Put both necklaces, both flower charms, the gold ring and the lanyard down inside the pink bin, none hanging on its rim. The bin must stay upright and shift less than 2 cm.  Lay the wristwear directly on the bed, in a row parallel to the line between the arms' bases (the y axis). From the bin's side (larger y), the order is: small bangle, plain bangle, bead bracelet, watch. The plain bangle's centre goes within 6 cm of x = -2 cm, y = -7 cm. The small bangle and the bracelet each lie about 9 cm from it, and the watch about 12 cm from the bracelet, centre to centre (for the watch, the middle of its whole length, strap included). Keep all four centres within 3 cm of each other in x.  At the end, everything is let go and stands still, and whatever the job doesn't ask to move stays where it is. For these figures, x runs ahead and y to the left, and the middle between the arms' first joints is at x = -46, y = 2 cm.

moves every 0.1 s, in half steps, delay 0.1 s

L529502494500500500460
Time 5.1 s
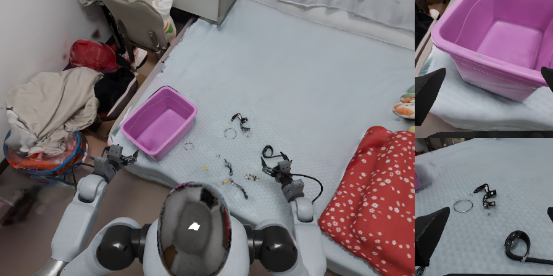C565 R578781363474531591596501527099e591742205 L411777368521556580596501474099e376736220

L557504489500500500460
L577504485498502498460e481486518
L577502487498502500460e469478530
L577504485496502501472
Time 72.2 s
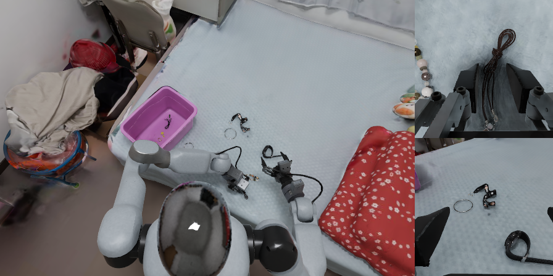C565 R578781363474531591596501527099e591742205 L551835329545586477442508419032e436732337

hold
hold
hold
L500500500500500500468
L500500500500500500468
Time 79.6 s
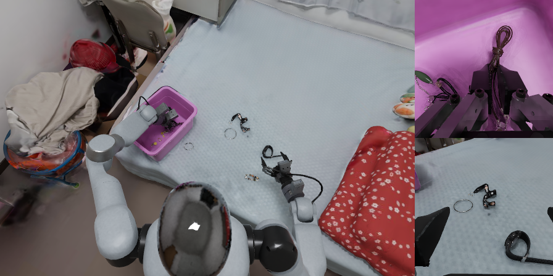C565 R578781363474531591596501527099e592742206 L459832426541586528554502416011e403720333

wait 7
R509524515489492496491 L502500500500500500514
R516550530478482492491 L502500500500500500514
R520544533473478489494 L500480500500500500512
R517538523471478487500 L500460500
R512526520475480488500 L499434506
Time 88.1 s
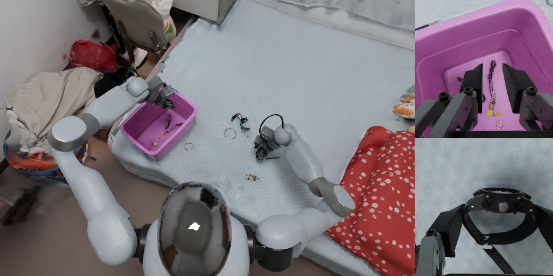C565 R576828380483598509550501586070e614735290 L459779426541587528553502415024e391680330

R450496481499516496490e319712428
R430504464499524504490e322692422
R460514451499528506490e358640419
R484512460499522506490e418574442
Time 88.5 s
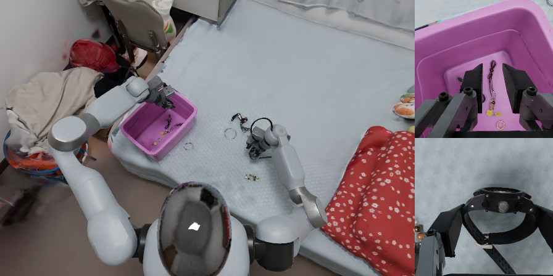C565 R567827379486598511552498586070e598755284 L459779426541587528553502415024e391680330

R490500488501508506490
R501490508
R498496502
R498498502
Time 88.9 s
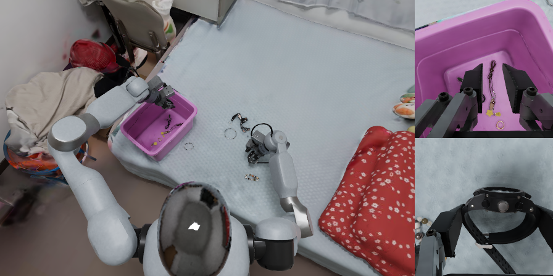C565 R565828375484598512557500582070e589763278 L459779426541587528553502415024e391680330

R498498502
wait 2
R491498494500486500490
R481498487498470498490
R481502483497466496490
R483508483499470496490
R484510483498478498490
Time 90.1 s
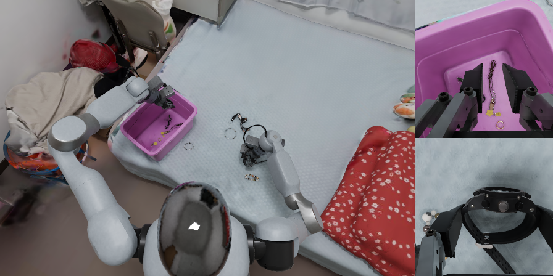C565 R558830371482598505529500596070e596758280 L459779426541587528553502415024e391680330

R502510498
R502514500e520484508
R504516497e522480510
R509510496
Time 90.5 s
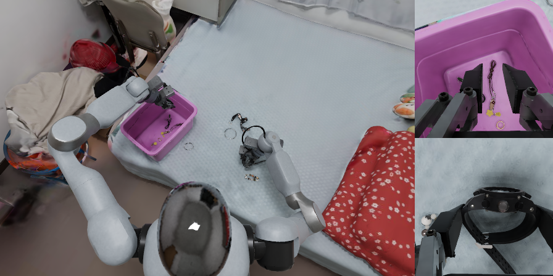C565 R557832370482598505526500596070e598756280 L459779426541587528553502415024e391680330

R504504497
R502502500
hold
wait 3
R502500502500500500514
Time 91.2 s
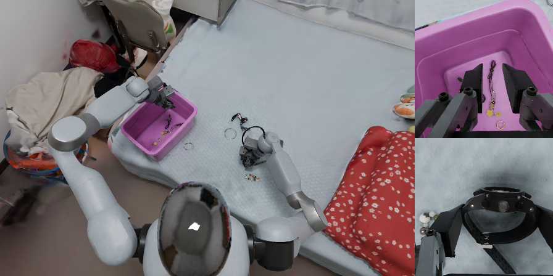C565 R558833370483598505526500596070e599755281 L459779426541587528553502415024e391680330

R502500500500500500514
R502500500500500500512
hold
hold
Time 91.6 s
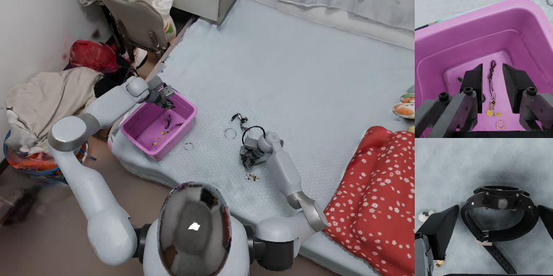C565 R558833370483598505527500596082e600755281 L459779426541587528553502415024e391680330

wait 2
R502480498
R501460496
R509444470500496500500
R516436444500492500500e569448467
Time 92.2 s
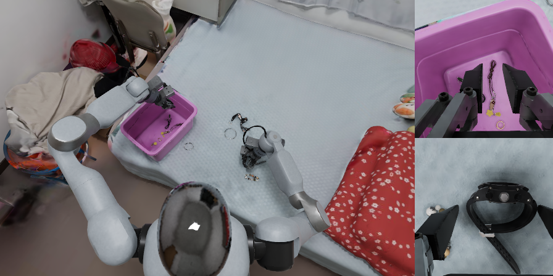C565 R559828368483598504526500597082e602753280 L459779426541587528553502415024e391680330

R520460435500492500500e571444458
R520486443502492498500
R509502449
R505506464
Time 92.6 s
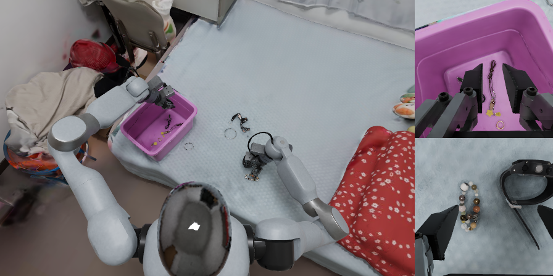C565 R563822357483598504522500598082e613744273 L459779426541587528553502415024e391680330

R505510475500498500500e524474485
R504512477e525470491
R508510480
R501508484
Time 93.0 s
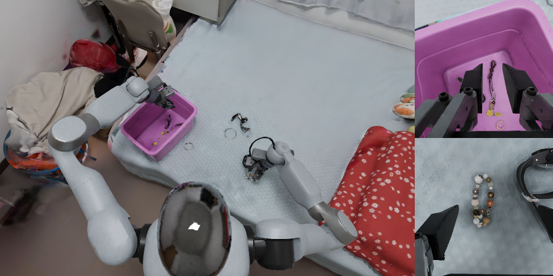C565 R564823352483598504521500598082e617741269 L459779426541587528553502415024e391680330

R501510484
R504508487
R504506487e513482495
R502506489e514480499
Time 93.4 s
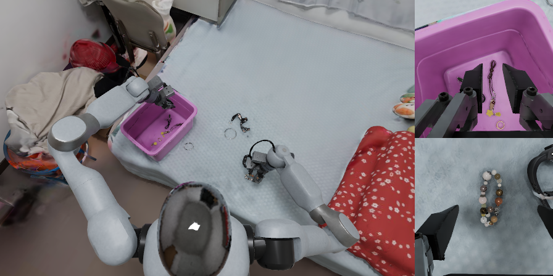C565 R564825349482598503521500598082e618740267 L459779426541587528553502415024e391680330

R503504493
hold
hold
hold
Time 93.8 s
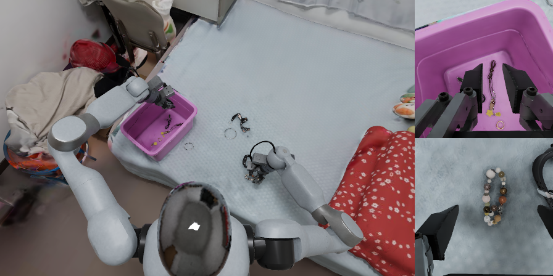C565 R565826348483598503520500598082e620737267 L459779426541587528553502415024e391680330

Re515476513
Re527452525
R504500499e528442531
Re527438536
R506502497e527430538
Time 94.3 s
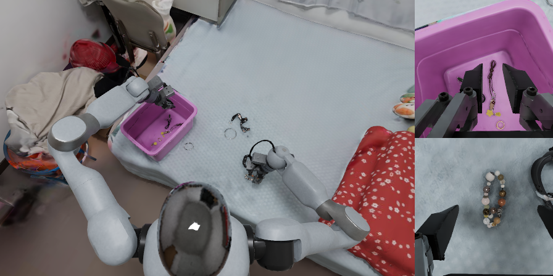C565 R564825348482598503520500598082e623730271 L459779426541587528553502415024e391680330

R509502496e526422542
R511502496e525418544
R513502493e521412547
R513502495e518404554
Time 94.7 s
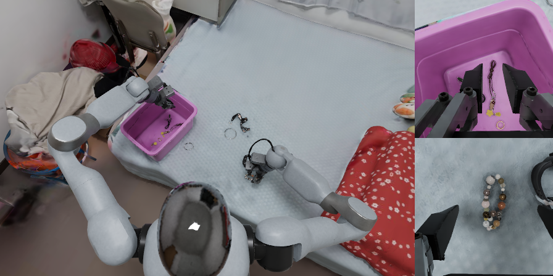C565 R563826348482598503519500598082e626721277 L459779426541587528553502415024e391680330

R513500495e516394562
R517502495e511382569
R523502494e508370576
R529502494500506498500e504356583
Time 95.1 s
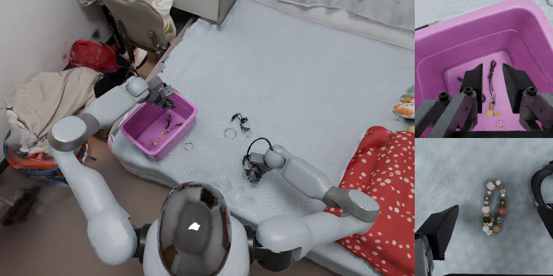C565 R561825349481598503517500599082e627715282 L459779426541587528553502415024e391680330

R535502493499508496500e497344590
R542502494499510496500e490334600
R548502493499512496500e482322607
R556500493499514494500e473312613
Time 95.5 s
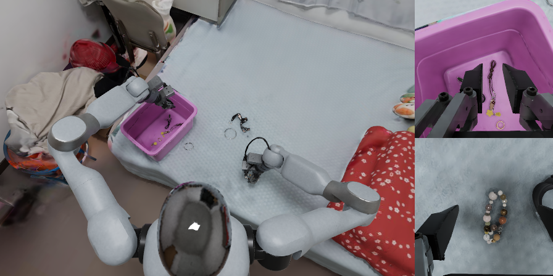C565 R557826349480598502514500599082e627710288 L459779426541587528553502415024e391680330

R566500496499516492500e462302619
R577498498500518492500e452292625
R587498500500520490500e448292622
R600496503502522487500e451302607
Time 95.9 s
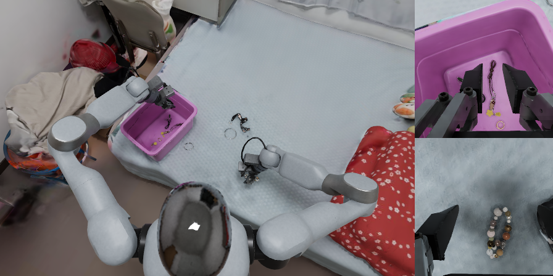C565 R552826347477597501510502600082e625704295 L459779426541587528553502415024e391680330

R613496507501524485500e457314594
R622494509503526483500e460326579
R629492514503528483500e465338564
R631492516503530483500e471352550
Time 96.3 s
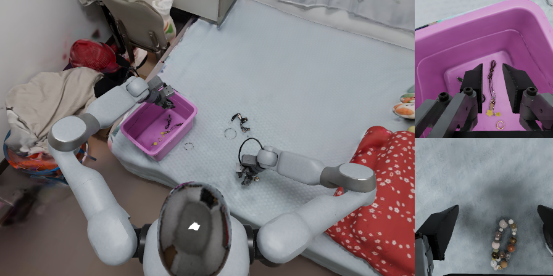C565 R548827346475597499507503600082e623698302 L459779426541587528553502415024e391680330

R632490518505530483500e476368537
R628490519505530483500e482384526
R622490520505528483500e488402514
R611492518505526485500
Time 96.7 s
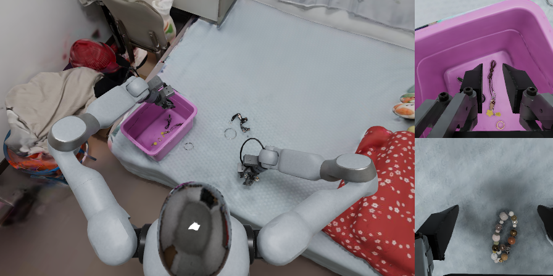C565 R552827346477597499508503600082e620690307 L459779426541587528553502415024e391680330

R596494514504524487500
R573496507503524493500e500452498
R560496505501522496500e496456501
R566496506502520491500
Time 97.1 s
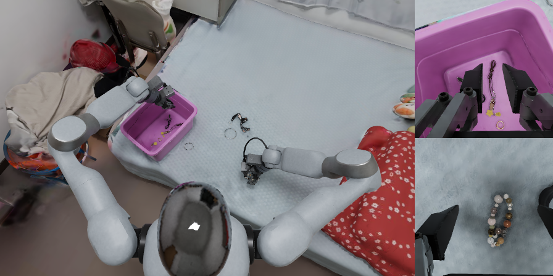C565 R557826347479598501511502599082e619684309 L459779426541587528553502415024e391680330

R565498508503520493500
R563498508503520493500
R549500501501516494500
R535504491499510496500
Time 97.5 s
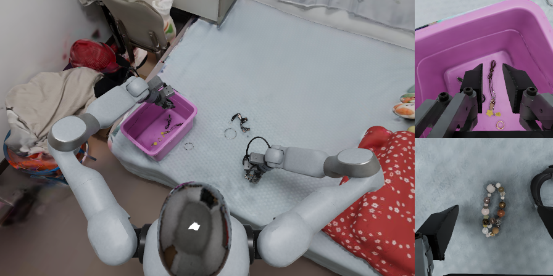C565 R561825349481598503516500599082e619682308 L459779426541587528553502415024e391680330

R520504490
R511502494
R506500499
hold
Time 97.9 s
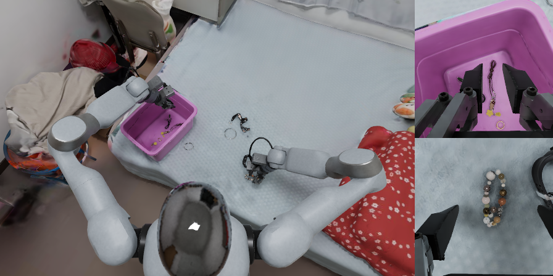C565 R564826348482598504519500598082e619681307 L459779426541587528553502415024e391680330

hold
hold
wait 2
R500506500500500500465
R500512500500500500465
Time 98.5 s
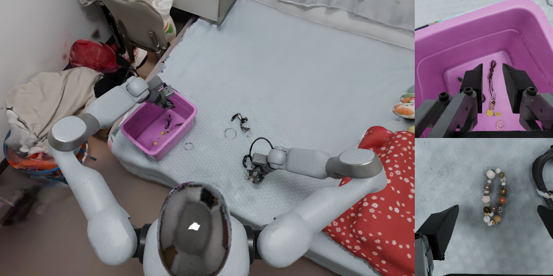C565 R565826348482598504520500598078e619681307 L459779426541587528553502415024e391680330

R500516498498500498475
R498516500500500500493
R498516502
R502518500
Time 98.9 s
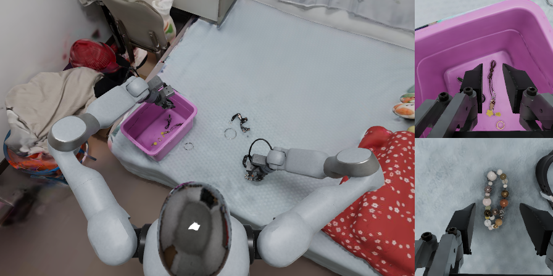C565 R564828348482598504520500598048e618682309 L459779426541587528553502415024e391680330

R500516502e487504517
R498514502e487504517
R502514500
R500516500
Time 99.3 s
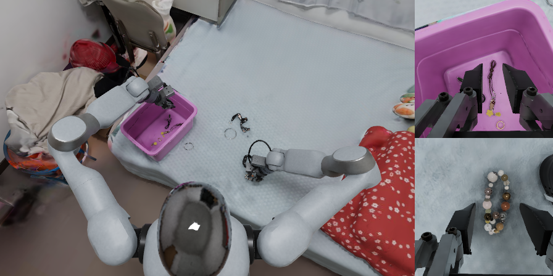C565 R564831348482598504520500598048e617683311 L459779426541587528553502415024e391680330

R498516500
R496514503
R499512504
R498508502
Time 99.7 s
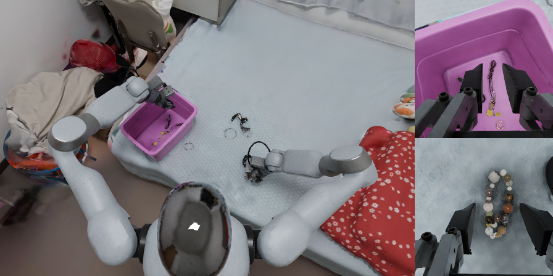C565 R564834348482598504520500598048e616685312 L459779426541587528553502415024e391680330

R500506502
R498506502
R498508502
R498508502
